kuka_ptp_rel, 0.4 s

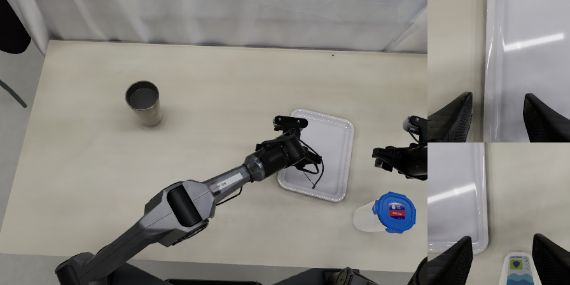R joints -28 86 -61 10 61 -18, 279 -403 163, 18 8 -98, -23 -96 -13, 52. L joints -57 148 -133 7 61 -48, 333 -179 58, 25 -20 -95, -23 -96 14, 46. Camera 52 18 912, 34 1 -94, 3 -100 0

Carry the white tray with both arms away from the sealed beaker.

R: PTP_REL {A1 4.59, A2 11.36, A3 -5.87, A4 -0.09, A5 -2.14, A6 4.05}
R: GRIP(45.3)
L: GRIP(45.2)
